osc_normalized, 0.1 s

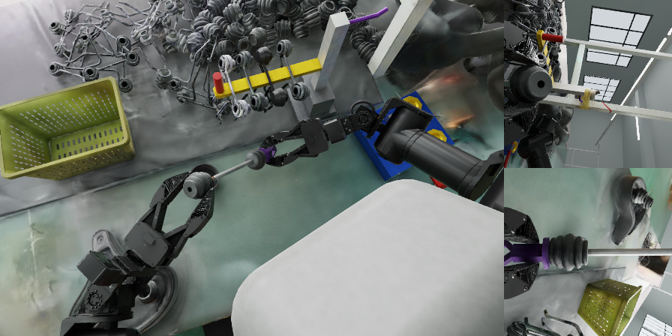R 408 -54 82, 7 91 -41, 94 8 33, 23. L 326 105 287, 58 -81 12, -81 -56 13, 50. Camera 152 58 894, 27 -9 -96, -30 -95 0

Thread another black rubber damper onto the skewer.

[0.000, 0.000, 0.000, 0.000, 0.000, 0.000, 1.00, 0.005, -0.002, -0.011, 0.000, 0.000, 0.000, 0.82]
